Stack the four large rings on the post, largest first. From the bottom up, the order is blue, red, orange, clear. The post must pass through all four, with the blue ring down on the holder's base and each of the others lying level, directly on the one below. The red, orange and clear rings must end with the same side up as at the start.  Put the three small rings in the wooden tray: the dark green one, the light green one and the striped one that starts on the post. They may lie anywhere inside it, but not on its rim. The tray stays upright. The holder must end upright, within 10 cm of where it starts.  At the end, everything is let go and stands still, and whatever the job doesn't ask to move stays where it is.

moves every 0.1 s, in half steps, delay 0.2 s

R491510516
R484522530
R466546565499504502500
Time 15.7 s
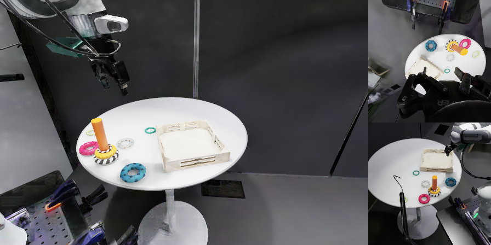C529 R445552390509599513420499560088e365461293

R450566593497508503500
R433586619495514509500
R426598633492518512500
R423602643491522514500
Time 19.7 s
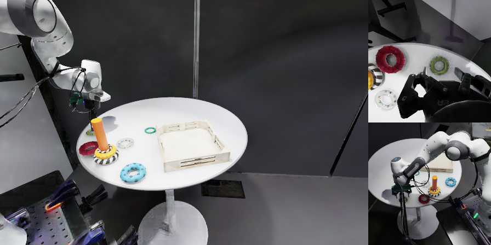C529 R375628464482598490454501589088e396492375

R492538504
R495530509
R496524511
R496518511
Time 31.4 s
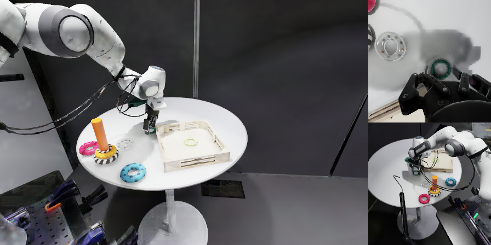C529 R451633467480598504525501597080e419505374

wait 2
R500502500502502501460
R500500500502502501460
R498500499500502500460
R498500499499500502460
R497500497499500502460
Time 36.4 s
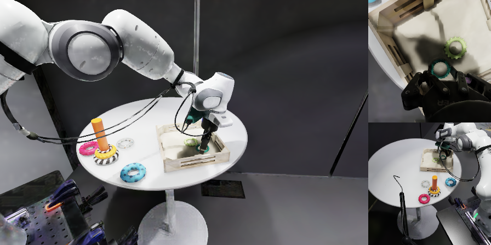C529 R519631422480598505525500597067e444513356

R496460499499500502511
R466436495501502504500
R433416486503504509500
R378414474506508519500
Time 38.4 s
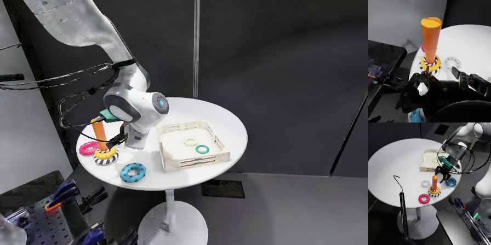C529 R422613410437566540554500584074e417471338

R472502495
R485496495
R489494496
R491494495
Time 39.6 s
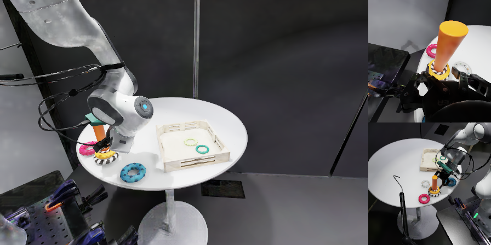C529 R415614409438567540554500584074e414469338

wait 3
R492510506
R484516511
R478524514
R476530515
R478530514
R483530513
R487526513
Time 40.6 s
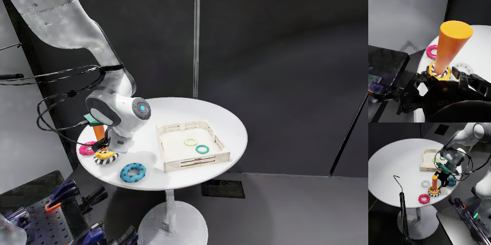C529 R412617411438567540555501583074e415470339

R492522512
R496516511
R499512510
R501512509
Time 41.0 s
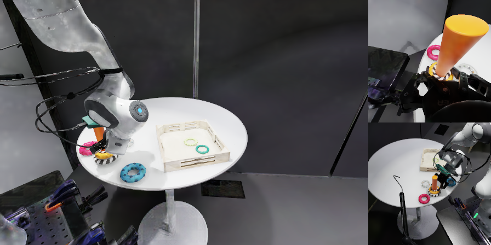C529 R410618411437567540555502583074e415471340

R501510509
R501510509
R501510509
R504508508
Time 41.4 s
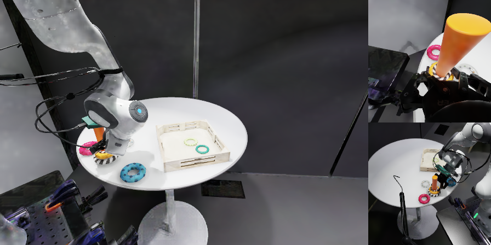C529 R410619412438567540555501584074e416471340

R504506506
R504504501
R504500499
hold
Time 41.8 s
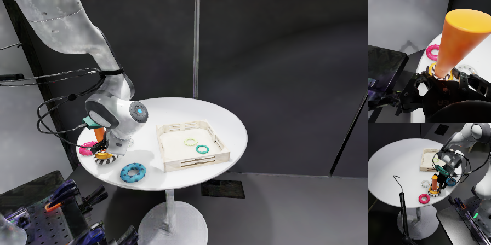C529 R410620413438567540554501584074e416472341

hold
hold
R498496499
R498496499
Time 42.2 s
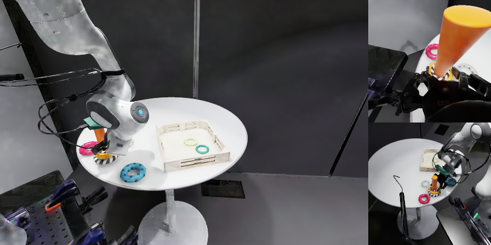C529 R411620413438567540554500584074e417472341

R499496497
R499496497
R499496497
R499494497
R499492497
R499492497
R499492497
R499492497500500500460
R497492497500500500460
R497494497500500500460
R497496497499500502460
R497498497499500502460
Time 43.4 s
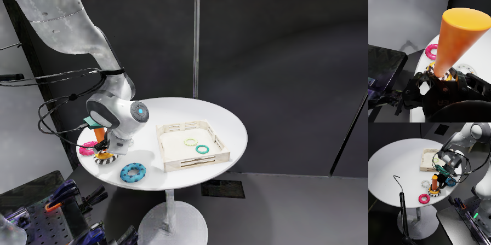C529 R411619413438567540554500584060e416472341

R497498497499500502460
R498486493500500500460
R499474491
R498456493
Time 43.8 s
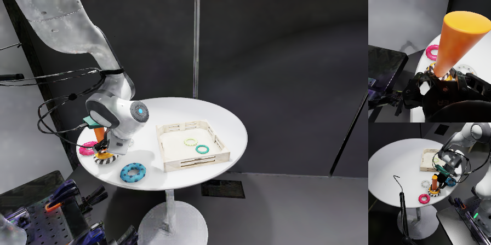C529 R410619413437567540554500584060e415471340

R500444494
R500424494
R501408492
R501396490
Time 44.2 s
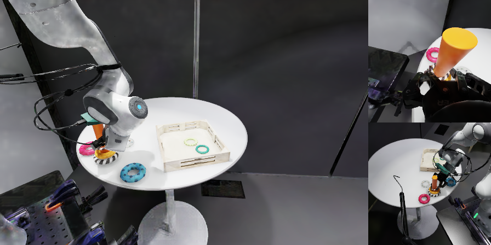C529 R410612413437566541554499584060e410468337

R502390488
R503388486494500498490
R501390484494500498490
R503398484494500498490
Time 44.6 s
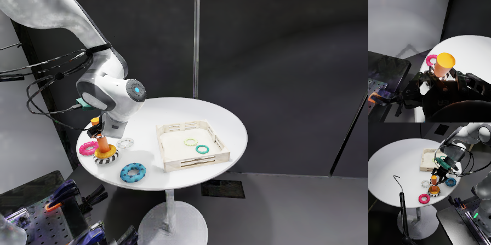C529 R410597414437565542554499584060e400462330

R503404484494500498490
R505412485494502498490
R507416485492502497490
R526438492492502497490
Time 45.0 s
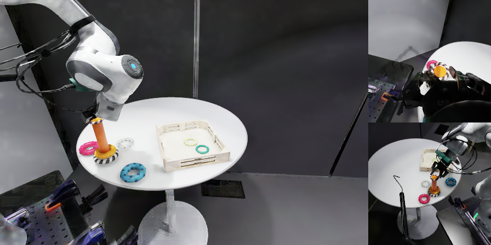C529 R409581413437565542554498584060e388459322

R545458498492500497490
R584498513
R617534528
R651554542
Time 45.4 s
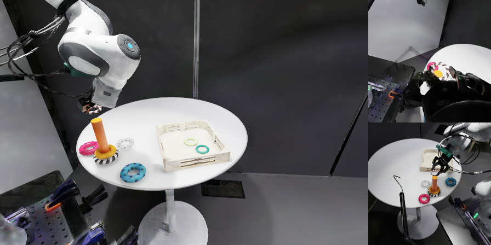C529 R412572412438567541554498584060e385458319

R673570556496500505490
R691570566496500505490
R700566571
R699570573
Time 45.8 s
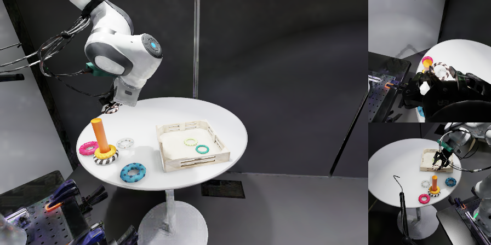C529 R436577417440568542556499583060e401462326

R695574571499496504490
R680598566498496506490
R669622563496496505490
R648652556496496507490
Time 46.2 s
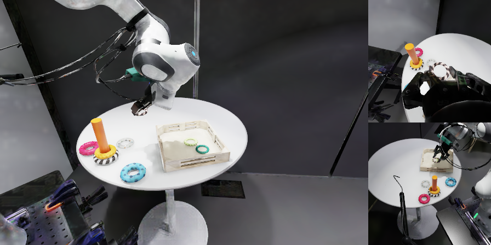C529 R461584425440568542555497583060e422474336

R630674552496498505490
R609684545496498505490
R593688537
R571666528
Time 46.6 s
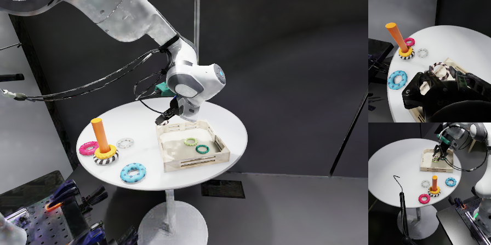C529 R476602430439567541555499583060e436489343

R552644521
R535612516
R526588511
R521562507
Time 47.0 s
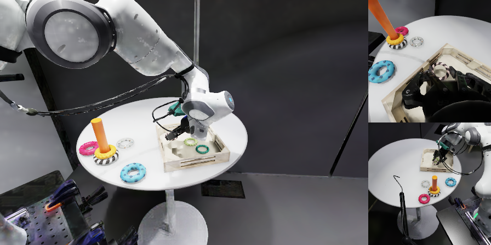C529 R482621433437566541555501583060e446505347

R518546504
R516538503
R515534501
R511532499
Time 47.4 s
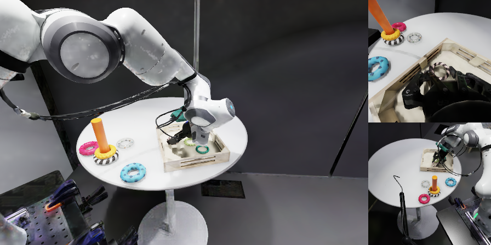C529 R484625434437566541555501584060e448510349

R508526501
R504516501
R502504501
hold
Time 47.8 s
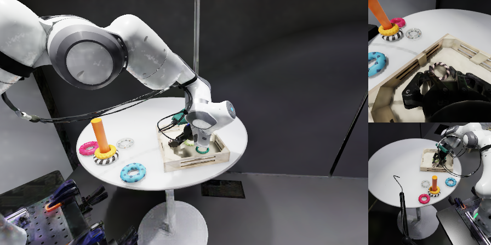C529 R485629434437567540554501584060e448513349

R500494500
R498494499
R496496499
R496496499
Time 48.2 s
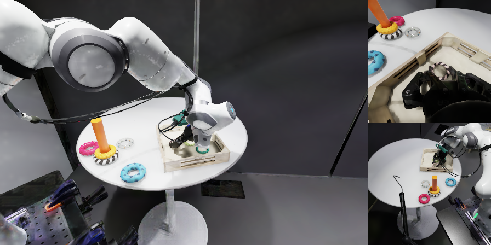C529 R485629434438567540554500584060e449514349

R497496497
R497496497
R497496497
R497496497
R497496497499500502514
R497496497499500502514
R497478497499500502514
R495458496499500502509
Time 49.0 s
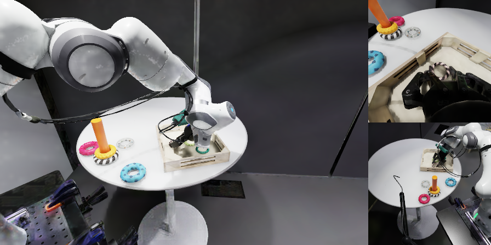C529 R485629434438567540554500584065e448513349

R484420492484506505500
R473386487467512510500
R445376475449518513500
R425380466438520515500
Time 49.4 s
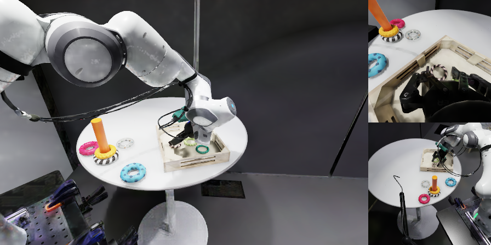C529 R484619434437569537557507582074e445506349

R387416452427524516460
R360450441420528518460
R339488432415530520460
R329510426413532522468
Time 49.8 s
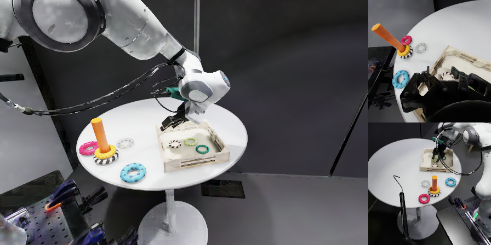C529 R473606430435573522562534571062e437495351

R329528424411532521478
R332534427409534520487
R351542436421530516500
R366546447432526513500
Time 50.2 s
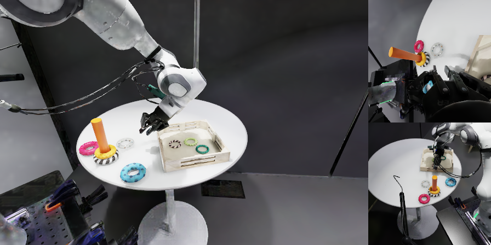C529 R447610421429570500565566538030e428488354

R401542461457518509500
R432538475475510504500
R467524491489508503500
R489514503496508501500
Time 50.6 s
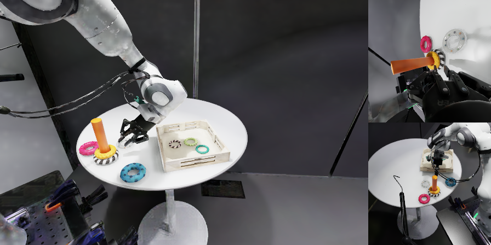C529 R428617412424564486563577513030e423488358

R501506511498506499500
R504504514500506500500
R503504516500506500500
R503504516
